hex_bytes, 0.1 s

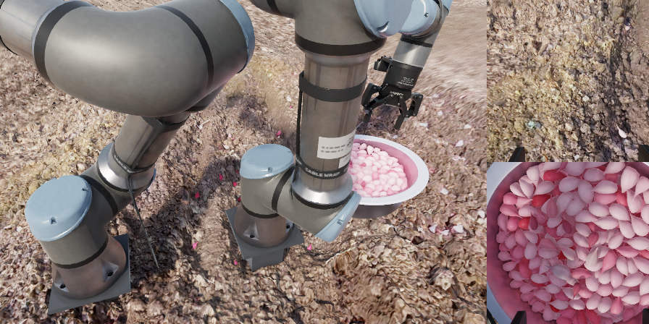R 372 442 731, -19 97 -17, 98 19 -2, 88. L -516 221 754, -14 88 45, 95 -1 31, 88. Camera 753, 0 61 79, 100 0 0

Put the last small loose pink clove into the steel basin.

done
